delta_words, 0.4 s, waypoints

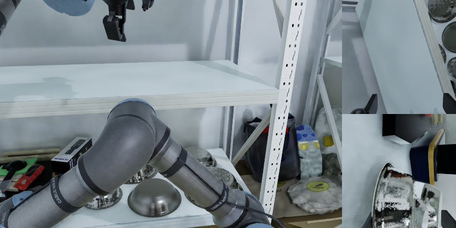R -438 687 844, 22 44 87, 10 -90 43, 87. L -106 58 725, 3 64 77, -20 76 -62, 87. Camera 753, 0 37 93, 100 0 0

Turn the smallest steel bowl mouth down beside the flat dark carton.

R left 3 down 6 near 14 tipnear 4 tipleft 1 open 1 L right 0 tipaway 0 open 1
